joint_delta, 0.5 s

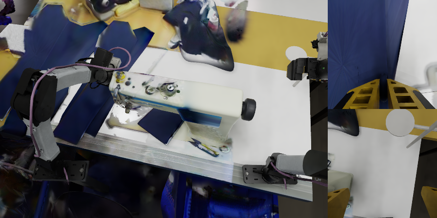R joints -13 77 98 -84 -6 -12, 271 -457 320, 47 -1 -88, -1 -100 1, 94. L joints -23 114 69 -21 -1 -5, 410 240 26, 40 -14 -91, -30 -95 2, 8. Camera -154 -18 955, 42 2 -91, 2 -100 -1

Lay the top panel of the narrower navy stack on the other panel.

L499506506507487498492
